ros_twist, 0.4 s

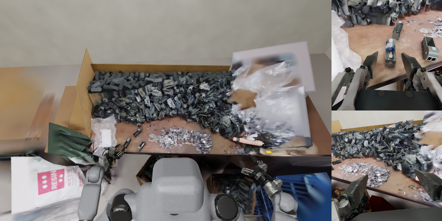R 293 -445 243, 88 38 -27, 39 -92 -2, 88. L 442 354 58, 83 -36 -42, -40 -92 0, 47. Camera -104 38 1316, 57 0 -82, 0 -100 1

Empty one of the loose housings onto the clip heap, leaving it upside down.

right_twist: {linear: {x: 0.000, y: 0.000, z: 0.000}, angular: {x: 0.00, y: 0.00, z: 0.00}}
right_gripper: {position: 0.088}
left_twist: {linear: {x: 0.007, y: -0.008, z: -0.015}, angular: {x: 0.00, y: 0.00, z: 0.00}}
left_gripper: {position: 0.046}
